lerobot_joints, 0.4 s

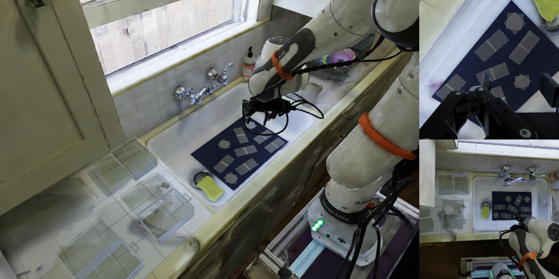R joints -9 -6 -4 -157 5 155 29, 404 -88 153, 7 3 -100, 73 68 7, 61. Camera -49 565 868, 51 -46 -73, -67 -74 0
{"j1.pos": -9.2, "j2.pos": -6.5, "j3.pos": -3.7, "j4.pos": -156.8, "j5.pos": 4.5, "j6.pos": 155.2, "j7.pos": 29.4, "grip.pos": 69}

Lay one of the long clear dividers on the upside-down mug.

{"j1.pos": -9.0, "j2.pos": 8.4, "j3.pos": -3.3, "j4.pos": -152.8, "j5.pos": 5.4, "j6.pos": 165.6, "j7.pos": 44.7, "grip.pos": 70}
